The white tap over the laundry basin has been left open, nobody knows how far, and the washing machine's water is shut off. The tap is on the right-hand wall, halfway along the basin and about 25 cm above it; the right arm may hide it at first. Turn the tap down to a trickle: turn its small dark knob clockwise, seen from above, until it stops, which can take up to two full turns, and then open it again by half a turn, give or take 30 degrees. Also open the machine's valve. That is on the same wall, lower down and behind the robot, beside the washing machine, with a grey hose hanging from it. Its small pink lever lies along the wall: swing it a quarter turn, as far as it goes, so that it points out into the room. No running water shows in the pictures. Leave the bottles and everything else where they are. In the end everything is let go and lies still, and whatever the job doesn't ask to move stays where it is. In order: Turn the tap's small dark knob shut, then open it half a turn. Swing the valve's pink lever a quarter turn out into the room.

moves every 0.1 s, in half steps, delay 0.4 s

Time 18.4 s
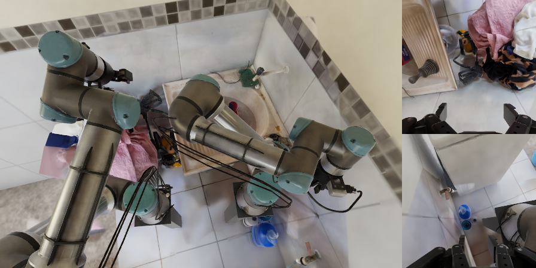C563 R602704288497598481403502524040 L422647376497587549400500493088

R533628407538616497500
R533634415540614497500
R535640423543614497500
R535642431545614496500
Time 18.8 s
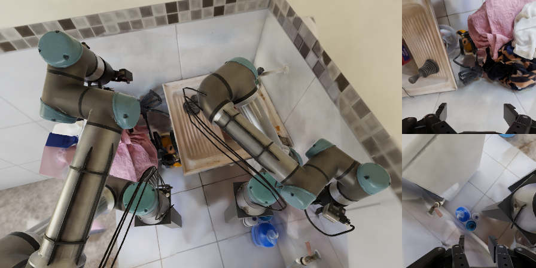C563 R607717274492599493426499567040 L422647376497587549400500493088

R537646437546614498500
R538648441546612498500
R538650444547612499500
R538650444546612501500
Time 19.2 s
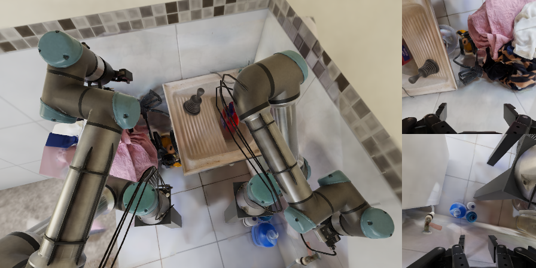C563 R611733263495599513465486593040 L422647376497587549400500493088

R538652444546614501500
R538654444545614503500
R539658445545614503500
R540660444545614503500
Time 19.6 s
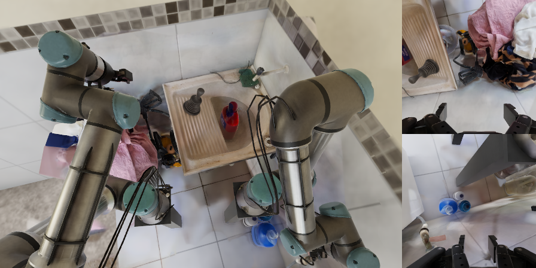C563 R616750256507595532510467594040 L422647376497587549400500493088

R542654446542608503500
R544648449541602501500
R543630457537590499500
R541616464533578497500
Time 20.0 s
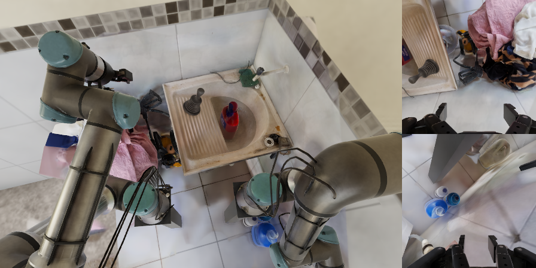C563 R621769249524588542551452571040 L422647376497587549400500493088

R535592473526562498500
R529574478522550499500
R520548487514532499500
R512530493509520498500
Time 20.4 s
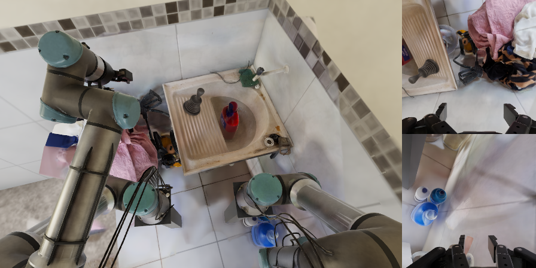C563 R626786243541581542574443536040 L422647376497587549400500493088

R508516497504510499500
R503508498503506500500
hold
hold
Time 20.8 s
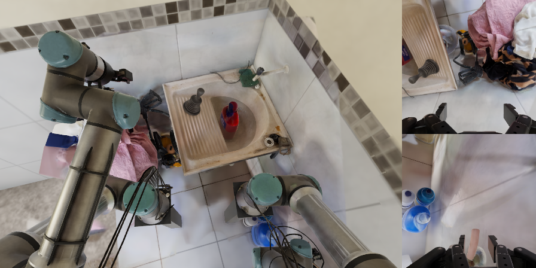C563 R629794240550577540579441516040 L422647376497587549400500493088

hold
hold
hold
R508520507
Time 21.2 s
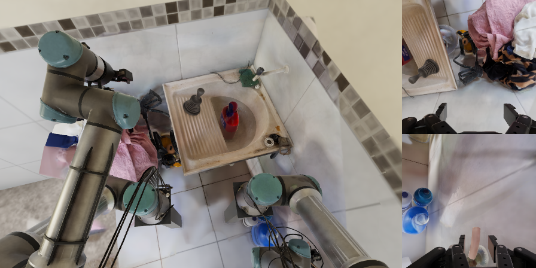C563 R629795240551577539579440514040 L422647376497587549400500493088

R516540515499502498500
R528558524
R539568531
R539564531
R537558529
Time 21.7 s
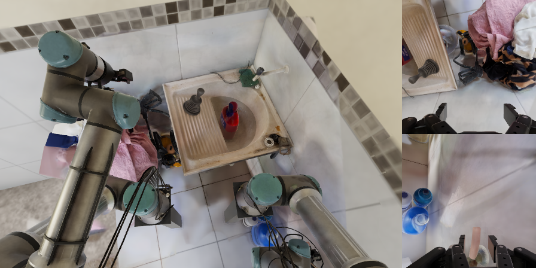C563 R630796240551577539579441513040 L422647376497587549400500493088

R530544523
R523534517
R508526511
R495520506
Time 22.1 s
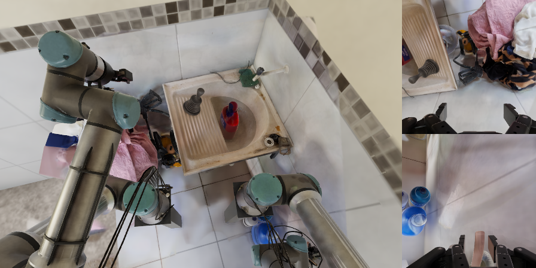C563 R634804243552576539579440513040 L422647376497587549400500493088

R482516503500504500500
R472512499
R462512493500508500500
R456510488500508500500
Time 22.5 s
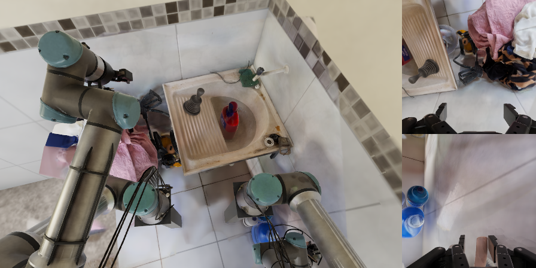C563 R636808245552576539579440513040 L422647376497587549400500493088

R453510478500510500500
R451508469500510500500
R454506459500510500500
R458504454501510502500
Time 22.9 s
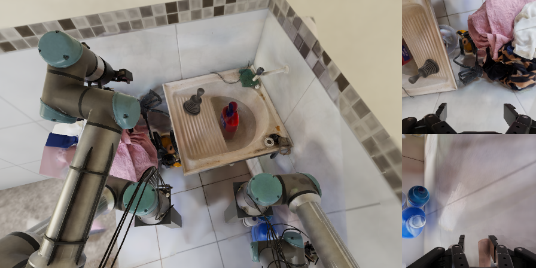C563 R633810245553576537579440510041 L422647376497587549400500493088

R467502453501510502500
R474502449498508501500
R481500455498508501500
R488500461498506501500
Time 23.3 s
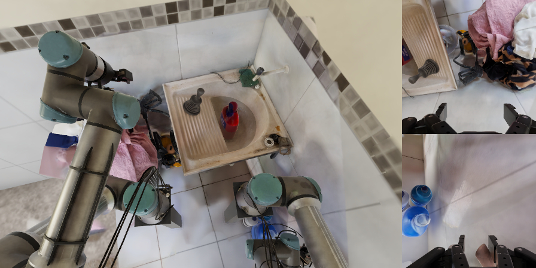C563 R628811241555576535579440507041 L422647376497587549400500493088

R493500470
R495498476
R496498485
R497498490
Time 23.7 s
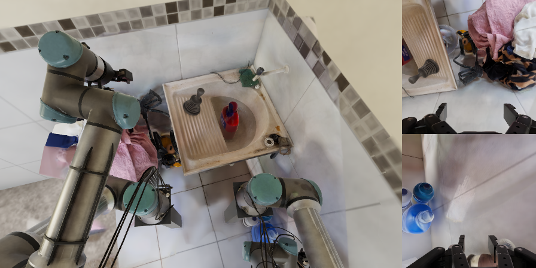C563 R625811235556576533580440503041 L422647376497587549400500493088

R498498494
R498498494
R499498496
R499500496
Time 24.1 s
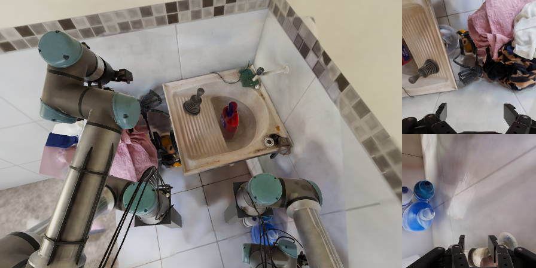C563 R624811234556576532580440503041 L422647376497587549400500493088

hold
hold
hold
R490488500
R479476499
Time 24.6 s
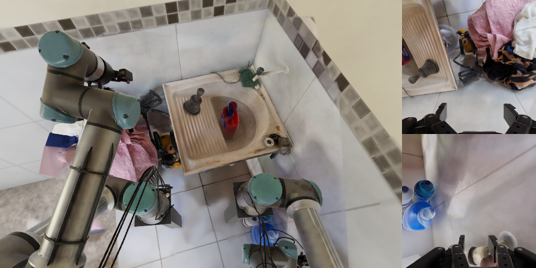C563 R624811233556577532580440503041 L422647376497587549400500493088

R460450490
R445428484
R437416477502500499540
R435410474502500499540
R445422477502500499540
R453434481500500500540
R469456489500500500532
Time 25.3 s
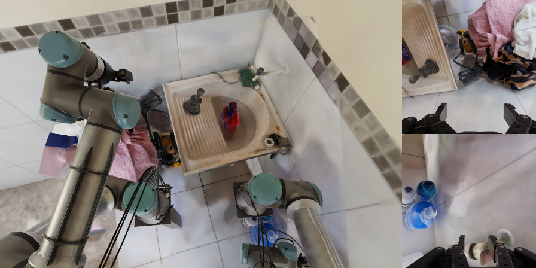C563 R618803230556577532580441503041 L422647376497587549400500493088

R481472495500500500517
R492486499500500500507
R496494501502500499507
hold
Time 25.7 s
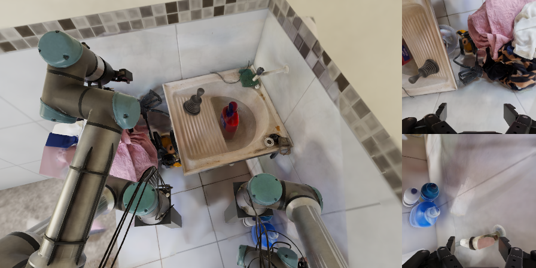C563 R612795228556577532580440503081 L422647376497587549400500493088

hold
hold
hold
hold
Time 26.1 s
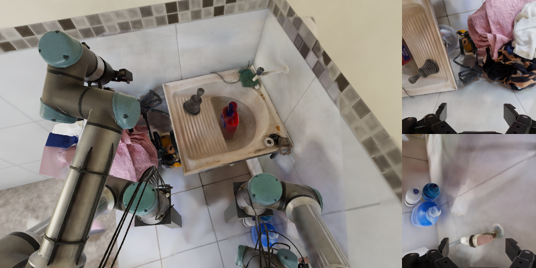C563 R611794227556577532580440503088 L422647376497587549400500493088

hold
hold
hold
hold
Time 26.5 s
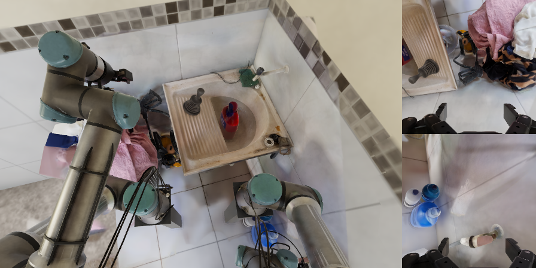C563 R611793227556576532580440503088 L422647376497587549400500493088

hold
hold
hold
hold
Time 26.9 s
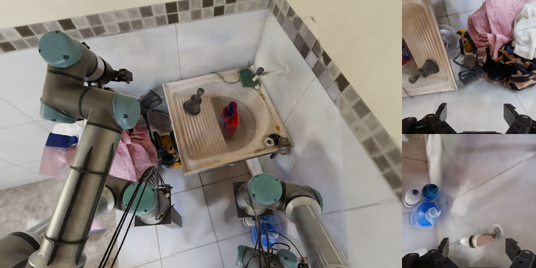C563 R611793227556576532580440503088 L422647376497587549400500493088

hold
hold
hold
hold
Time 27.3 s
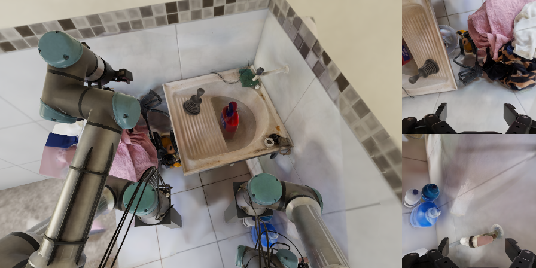C563 R611794227556576532580440503088 L422647376497587549400500493088

done
